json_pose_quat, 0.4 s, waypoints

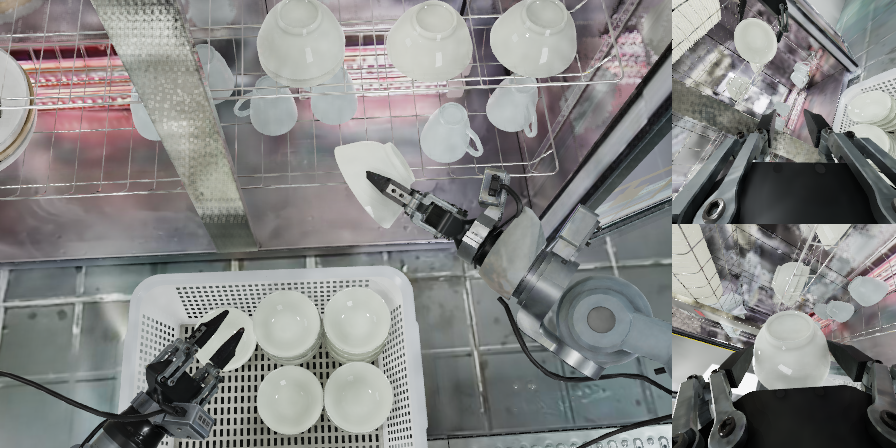R 446 -50 509, 69 72 -9, 27 -37 -89, 98. L 319 154 379, 72 -69 -6, -42 -37 -83, 39. Camera 112 37 1193, 38 -4 -92, -11 -99 0
{"right": {"position": [0.446, -0.050, 0.509], "rotation": [0.549, -0.732, 0.108, -0.389], "gripper": 0.098}, "left": {"position": [0.319, 0.154, 0.379], "rotation": [0.072, -0.468, 0.558, -0.681], "gripper": 0.039}}

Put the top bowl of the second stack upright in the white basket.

{"right": {"position": [0.416, -0.001, 0.457], "rotation": [0.700, -0.619, 0.174, -0.310], "gripper": 0.057}, "left": {"position": [0.322, 0.123, 0.379], "rotation": [0.092, -0.366, 0.613, -0.694], "gripper": 0.038}}
